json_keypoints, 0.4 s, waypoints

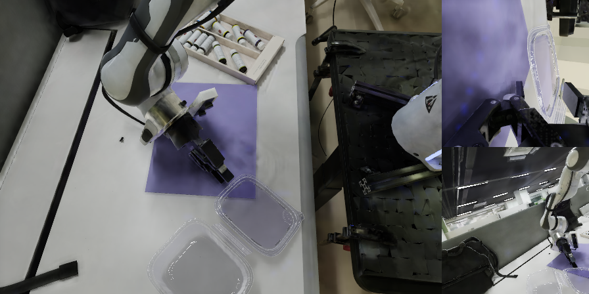R 438 115 39, -70 59 -40, -30 26 92, 50. Camera 422 350 668, 4 -44 -90, -100 -7 -1
{"arm": {"points": [521.9, 43.6, 86.9, 448.7, 105.6, 6.9, 427.5, 123.9, 70.8]}}

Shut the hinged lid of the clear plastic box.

{"arm": {"points": [502.6, 61.9, 89.2, 429.1, 123.4, 8.9, 407.7, 141.7, 73.2]}}
